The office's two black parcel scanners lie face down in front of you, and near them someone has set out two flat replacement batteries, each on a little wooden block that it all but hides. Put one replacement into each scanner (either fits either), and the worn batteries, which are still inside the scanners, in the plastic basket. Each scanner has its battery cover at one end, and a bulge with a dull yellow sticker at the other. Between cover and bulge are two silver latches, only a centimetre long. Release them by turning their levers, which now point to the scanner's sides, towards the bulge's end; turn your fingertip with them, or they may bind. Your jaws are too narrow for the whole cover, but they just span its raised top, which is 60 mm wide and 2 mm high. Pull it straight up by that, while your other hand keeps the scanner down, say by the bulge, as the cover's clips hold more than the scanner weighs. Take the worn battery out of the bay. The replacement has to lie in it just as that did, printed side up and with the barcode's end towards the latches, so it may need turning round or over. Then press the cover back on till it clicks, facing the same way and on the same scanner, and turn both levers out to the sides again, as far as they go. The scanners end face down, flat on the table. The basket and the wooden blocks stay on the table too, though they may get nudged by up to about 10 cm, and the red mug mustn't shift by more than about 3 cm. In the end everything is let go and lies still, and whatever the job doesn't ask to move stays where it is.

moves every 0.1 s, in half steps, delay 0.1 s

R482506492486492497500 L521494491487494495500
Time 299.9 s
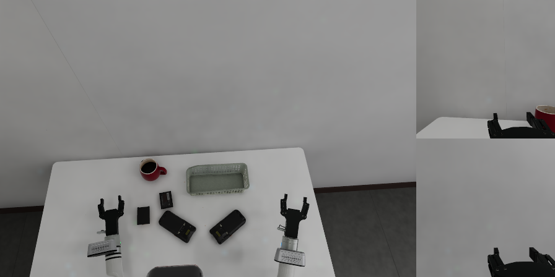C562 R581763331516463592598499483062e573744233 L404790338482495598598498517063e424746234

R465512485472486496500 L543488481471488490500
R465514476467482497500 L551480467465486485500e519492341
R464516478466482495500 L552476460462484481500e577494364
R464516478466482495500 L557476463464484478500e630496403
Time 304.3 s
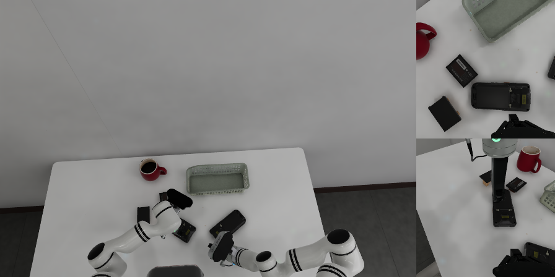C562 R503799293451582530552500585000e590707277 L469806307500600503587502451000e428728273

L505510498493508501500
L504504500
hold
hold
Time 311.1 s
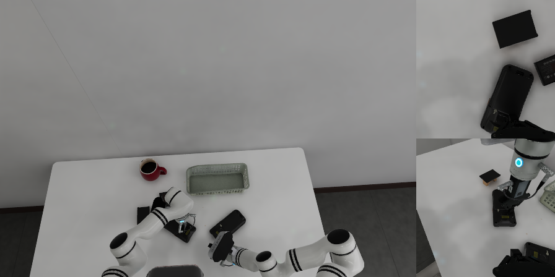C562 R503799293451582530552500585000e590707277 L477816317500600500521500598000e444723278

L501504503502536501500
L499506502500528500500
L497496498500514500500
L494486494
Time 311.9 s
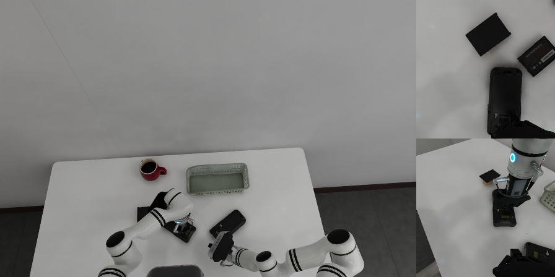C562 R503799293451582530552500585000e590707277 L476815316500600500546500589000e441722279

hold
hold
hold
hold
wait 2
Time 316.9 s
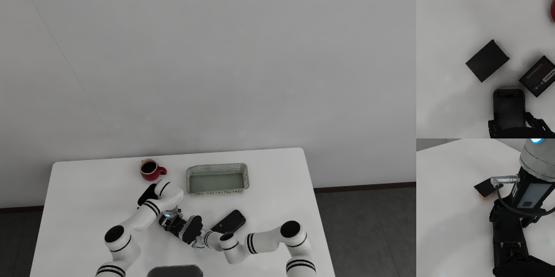C562 R478813310451581531553500585000e562715285 L465815319497600495554506584060e440717282

R502504497 L491500495
R502504497 L493502496503498499500
R502504497 L497502498506498497500
R502504497 L496504500507500495500
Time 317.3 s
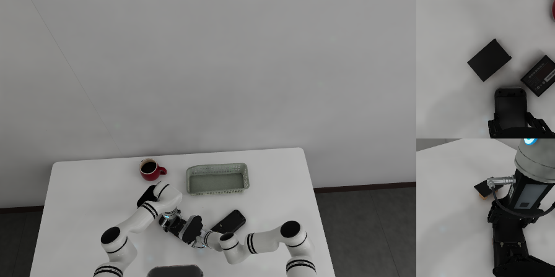C562 R478813310451581531553500585000e562715285 L465815318498600497553504585061e437719281

R502504497 L496508500507500495500
R502504497 L496506500504498497485
R502504497 L496502500500500500485
R502504497 L496502500500500500487
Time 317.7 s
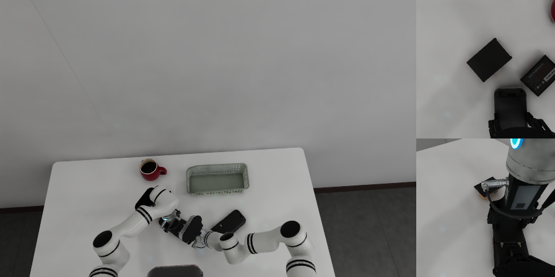C562 R478813310451581531553500585000e562715285 L465815318500600500553500584059e432720279

R502504497 L496502500500500500488
R502504497 L496502500500500500488
R502504497 L496502500
R502504497 L496502500
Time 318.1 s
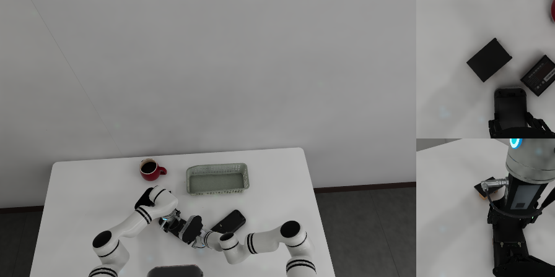C562 R478813310451581531553500585000e562715285 L465815318501600500554499584059e432720279

R502504497 L496502500
R502504497 L496502500
R502504497 L496502500
R502504497 L496502500
R502504497 L496502500
R502504497 L496502500
R502504497 L496502500
R502504497 L496502500
R502504497 L496502500
R502504497 L496502500
R502504497 L496502500
R502504497 L496500500
R502504497 L496496500
R502504497 L496492500
R504504497 L497490501
R505504498 L499484502
R505504498 L501480503
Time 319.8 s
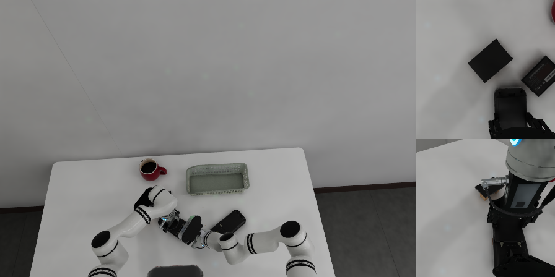C562 R477813310450581531552500585000e562715285 L464815318501600500554500584059e431720279

R507506499 L501476503
R507506499 L503474504
R504504500 L505482503
R504504500 L505492503
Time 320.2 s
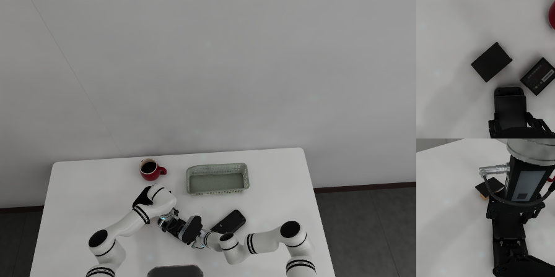C562 R477813310450581531552500585000e562715285 L463811318500600500553500584059e430719280

R504504500 L505496503
R504504500 L505496503
R504504500 L505496503
R504504500 L505496503
R504504500 L503498502
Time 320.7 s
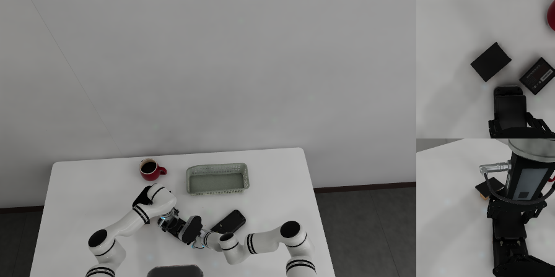C562 R477813310450581531552500585000e562715285 L464810318500600500553500584059e429719280

R504504500
R504504500
R504504500
R504504500
R504504500
R504504500
R504494500 L484500475
R504484500 L469502448
R502484501 L465508457
R514482492 L464506459498498503490
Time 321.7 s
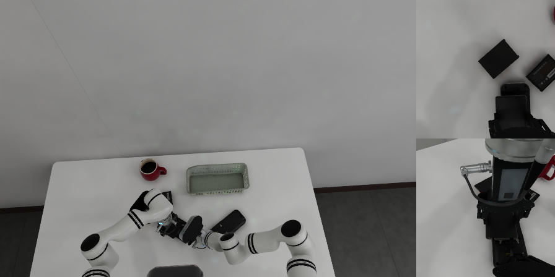C562 R479812309452582530553500585000e563714285 L462810313501600500554499584059e423721277

R532478479 L460504448
R533482482 L461506451
R539480480 L465516460
R549474470 L470524460
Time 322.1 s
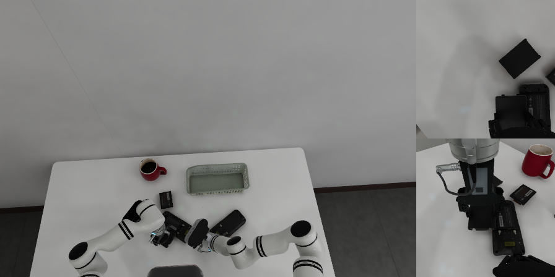C562 R484809305451582530553500585000e570713284 L456811304500600500553500585059e416723271

R548476472 L471526461
R542478478 L482526479e488520473
R539480480 L491526492e499518481
R533484482 L498524495
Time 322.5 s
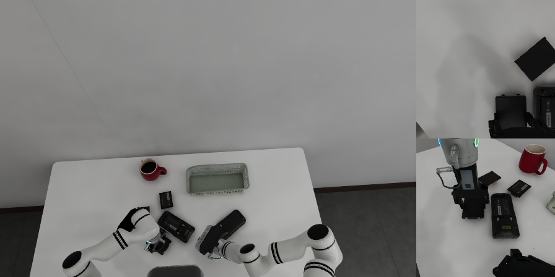C562 R494805299451582530553500585000e580711281 L451815299500600500553500585059e412726266

R526486487e524484495 L498520495
R517488491e514486499 L497514496
R512488495 L497508496
R510488494 L497506496
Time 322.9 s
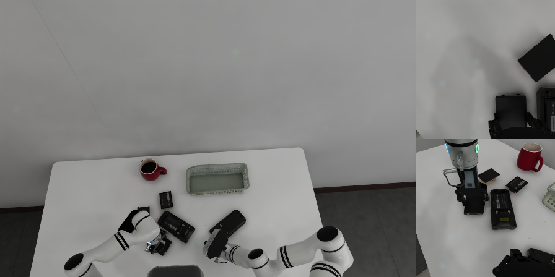C562 R499803296451582530553500585000e585709280 L452818298500600500553500585059e413728265

R512492495 L497506496
R509492496 L497506496
R509492496 L497506496
R509490496 L497506496
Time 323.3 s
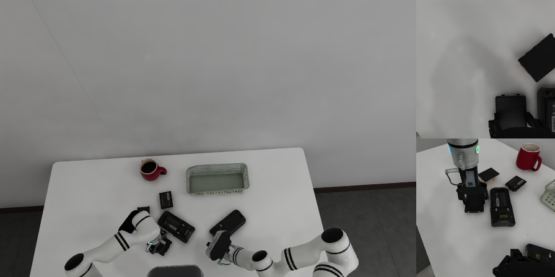C562 R502802294451582530553500585000e588708278 L452819298500600500553500585059e413728265

R506492497 L497504498
R501494498 L497504498500500500514
R499496502 L497502498
R498496503 L497502498
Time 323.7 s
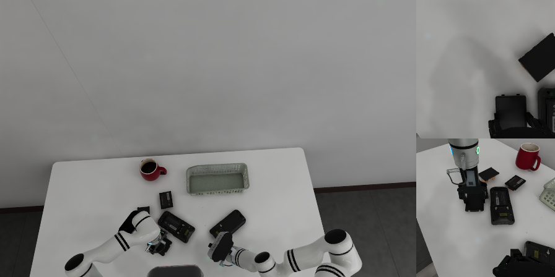C562 R503801293452582530553500585000e589708278 L452819298500600500553500585060e413728265

R496496503
R497496501
R497496501
hold
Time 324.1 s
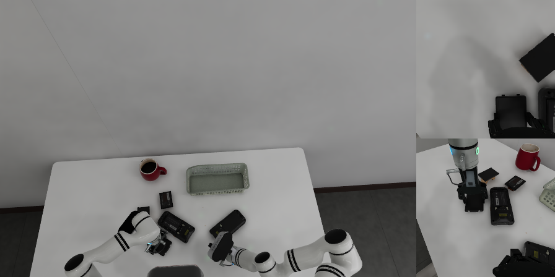C562 R503801294451582531553500585000e589708278 L451820298500600500553500585061e413728265

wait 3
L498488499
L498476499
L511468525
L523464552
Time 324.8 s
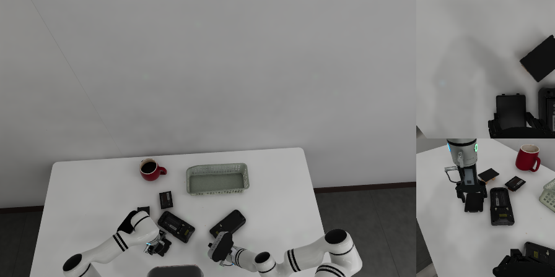C562 R503801294451582531553500585000e589708278 L451817298500600499553501585061e413727265

L524470548
L526486544501500498495
L525496546500500500495
L528496548
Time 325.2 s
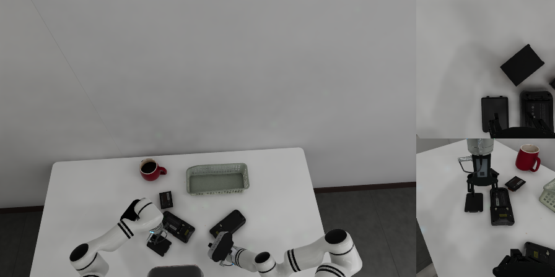C562 R503801294451582531553500585000e589708278 L454813308499600500552501585059e418724272

L527496538
L519496527
L518496521
L516498520
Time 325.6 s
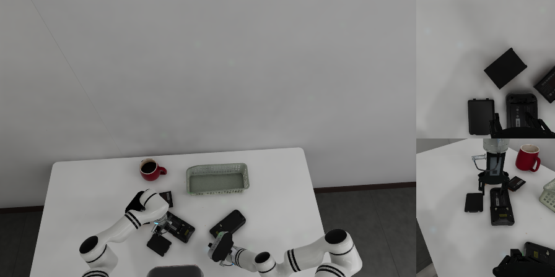C562 R503801294451582531553500585000e589708278 L457813315499600500552501585057e424721277

L517496519
L516496516
L514498515
L514498515
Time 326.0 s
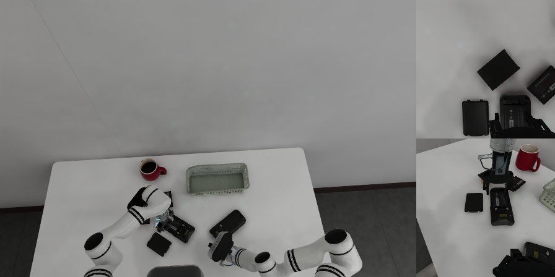C562 R503801294451582531553500585000e589708278 L458813318499600500552501585057e427720278

L514496515
L513496510
L510498506
L508498502
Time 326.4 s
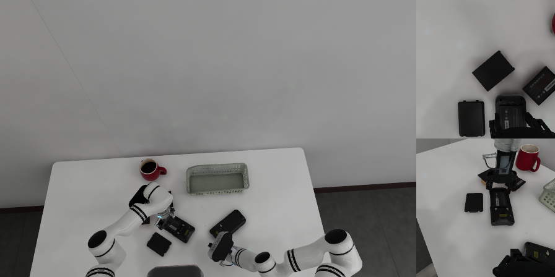C562 R503801294451582531553500585000e589708278 L459813320499600500552500585057e429719279

L508496502
L509496500
L506498501
L504498500
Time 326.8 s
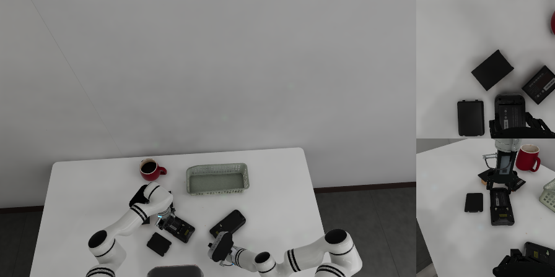C562 R503801294451582531553500585000e589708278 L460813320500600500553500585057e430719280

hold
hold
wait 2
L503512499
L503524499
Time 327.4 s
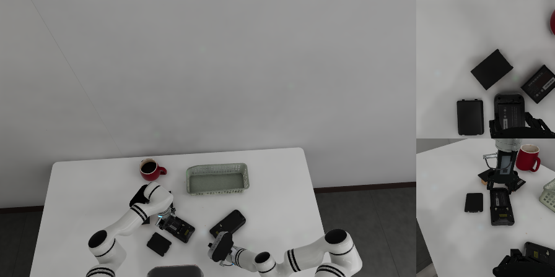C562 R503801294451582531553500585000e589708278 L460813320500600500552500585057e430719280

L500522500
L498514499
L497510501
L497508501
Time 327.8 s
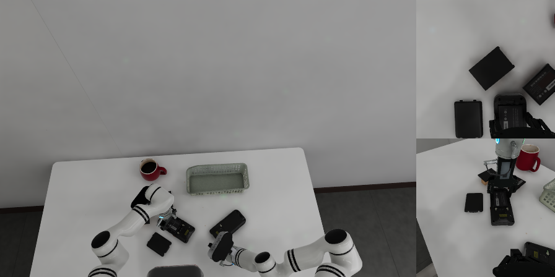C562 R503801294451582531553500585000e589708278 L461816320500600500552500585057e431721279

L497504501500502500485
L497502501502502501485
L497502501502500501490
L497502501500500500490
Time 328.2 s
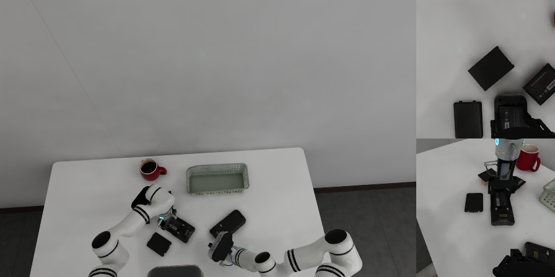C562 R503801294451582531553500585000e589708278 L461817320500600500553500585052e432721279

L497502501500500500490
L497496501
L497492501
L496484500
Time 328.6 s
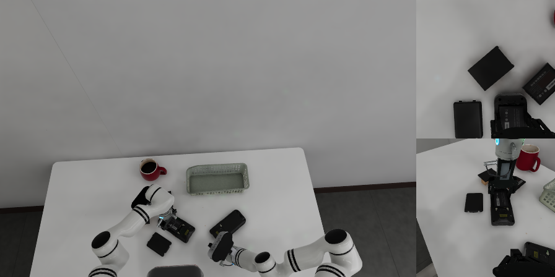C562 R503801294451582531553500585000e589708278 L461816320500600500553499585052e431721279

L498480499
L498476499
L498472499
L499482502
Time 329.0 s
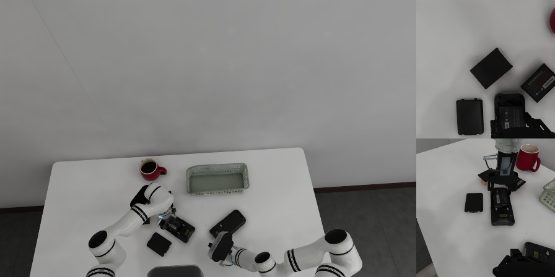C562 R503801294451582531553500585000e589708278 L461812320500600500553500585052e430720279

L499494502
hold
hold
L513482514508512502490
L523464529515526506490
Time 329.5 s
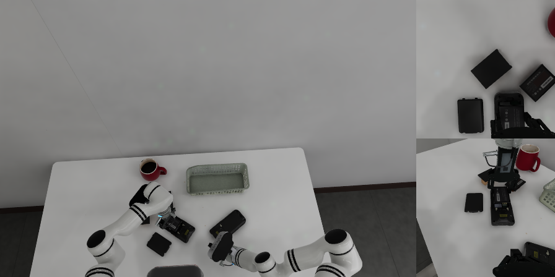C562 R503801294451582531553500585000e589708278 L461810321500600501554499584052e429719280

L529456537519532506490
L527456538519532506490
L525456537518532508490
L525456537518532508490
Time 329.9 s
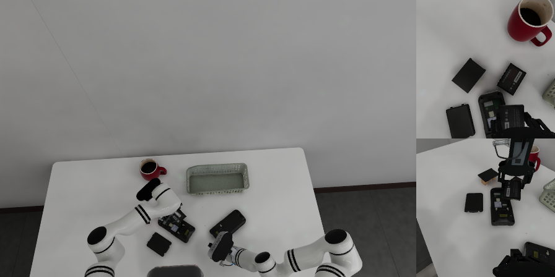C562 R503801294451582531553500585000e589708278 L467801328497599516573491568052e430715282

L527458538519532506490
L529458539519532506490
L531462543519532506490
L533466544519532506490
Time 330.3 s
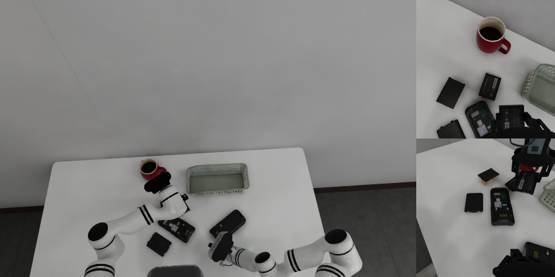C562 R503801294451582531553500585000e589708278 L472794335498596528586488550052e431712284

L534472545518530505490
L536474546518532505490
L537480548519532506490
L538486547519530506490e516504500
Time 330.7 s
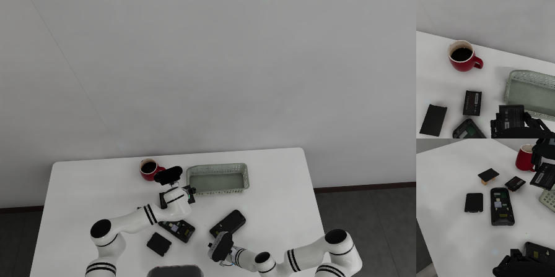C562 R503801294451582531553500585000e589708278 L479788344502592540595487527052e433710285

L541492546519530506490e519508499
L543496545518530505490
L538498542515528506490
L532498537513524505490
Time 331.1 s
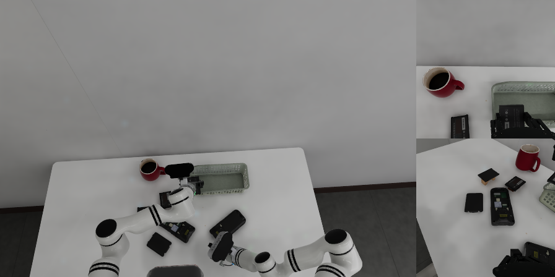C562 R503801294451582531553500585000e589708278 L488787355508585552599490501052e436710285

L527498529511520504490
L516498516506510501490
L514498512506508501490
L513500514508512502490
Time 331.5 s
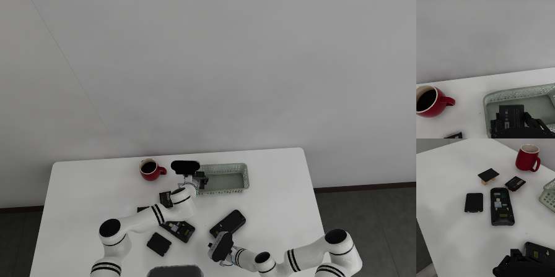C562 R503801294451582531553500585000e589708278 L492787359512583555599492492052e438710285

L514500515506512501490
L509502512503508502490
L508502509503506502490
L514500508504508500490
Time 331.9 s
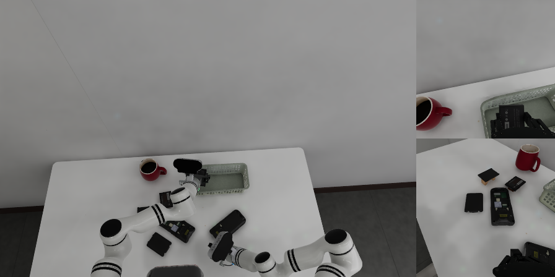C562 R503801294451582531553500585000e589708278 L494787362514581558599493485052e438711285

L512498511505510503490
L507500508503506502490
L505500503
hold
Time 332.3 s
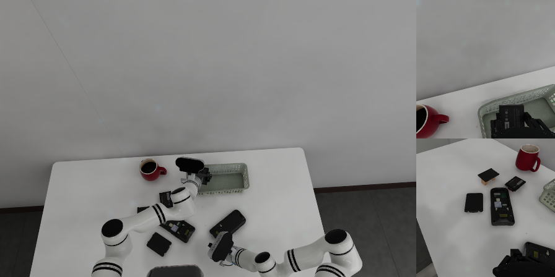C562 R503801294451582531553500585000e589708278 L495787363516579559598494480052e439711285

hold
hold
L503524499500502500490
L504548500500504500490
L502566497499506502490
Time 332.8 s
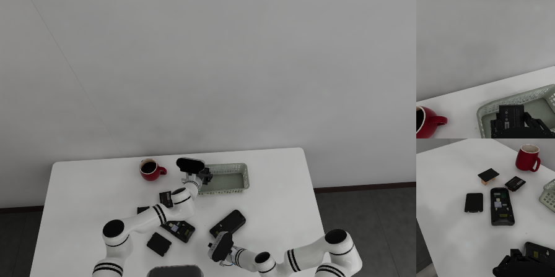C562 R503801294451582531553500585000e589708278 L496791364517579559598495479052e440713284

L500564496
L501540494
L503534495
L503534499
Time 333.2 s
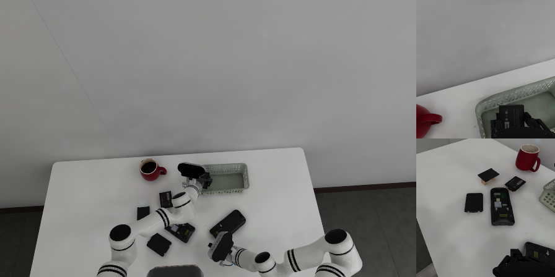C562 R503801294451582531553500585000e589708278 L496800364518579559597495477052e443717282

L499536497
L502528497
L500518496
L500516496
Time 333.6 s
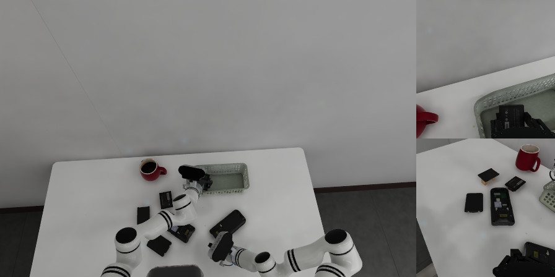C562 R503801294451582531553500585000e589708278 L496805363518579559597495477052e446719281

L498516499
L498518499e509496500
L501516498e511496501
L504512500
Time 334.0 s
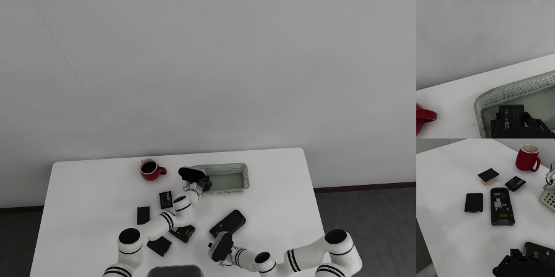C562 R503801294451582531553500585000e589708278 L496809363518579558597495477052e448719280

L504510497
L504506497498502499514
L503502499498502499510
L500500500500500500508
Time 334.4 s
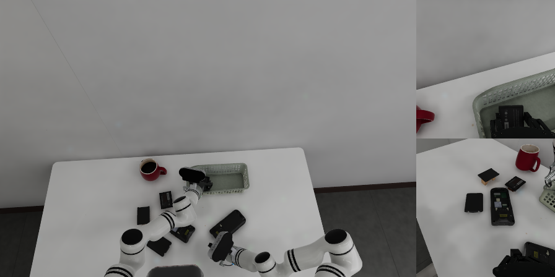C562 R503801294451582531553500585000e589708278 L496810363518579558597495476059e449720280

hold
hold
hold
hold
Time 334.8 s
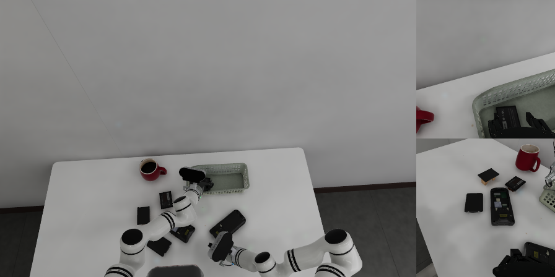C562 R503801294451582531553500585000e589708278 L496810363518579558597495476061e448719281

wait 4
L498460492
L494418483
L480414491498488499500
L468432496493474496500
L471450490491470492500
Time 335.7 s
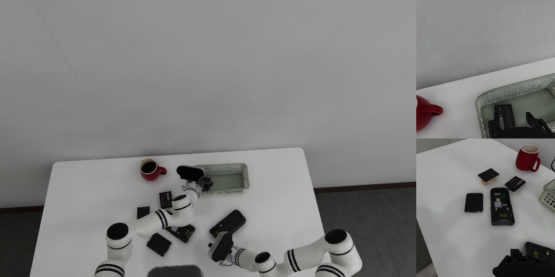C562 R503801294451582531553500585000e589708278 L494796359515581556599492485061e440714284

L468462487490468490500
L458478485489466491500
L453486485489466491500
L452494484487466490500
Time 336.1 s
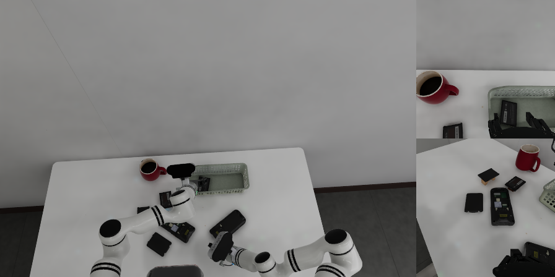C562 R503801294451582531553500585000e589708278 L488791356508584553599486508061e437711285

L449498485487466490500
L449500485487466490500
L450502483487464490500
L450504483489464491500
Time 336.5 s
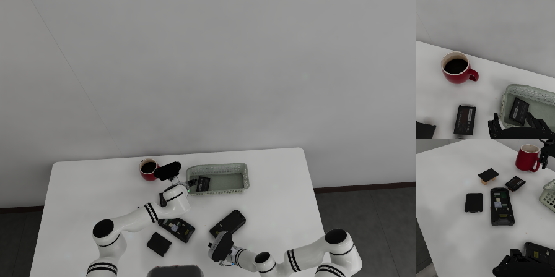C562 R503801294451582531553500585000e589708278 L476790352501589545591480537061e433710285

L450506483489466491500
L452512484487466490500
L452518487487464490500
L455526486487464490500
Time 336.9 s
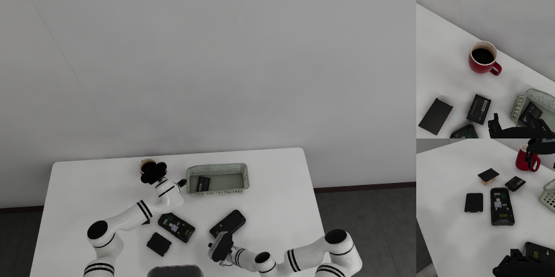C562 R503801294451582531553500585000e589708278 L468792349498593538579479557061e431711284

L459532486487466490500
L465538485487466490500
L471540486487466490500
L476538489487468490500
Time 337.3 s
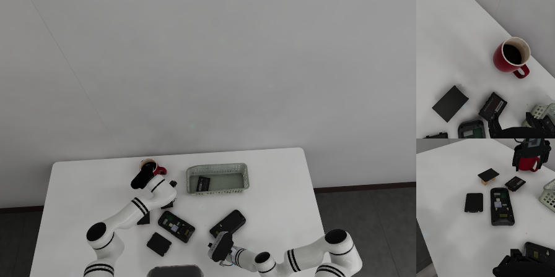C562 R503801294451582531553500585000e589708278 L459799347495596528560480577061e430712284

L482532492491472492500e518514496
L490522494494478494500e515512497
L494514494498444487500
L498504499503404479500
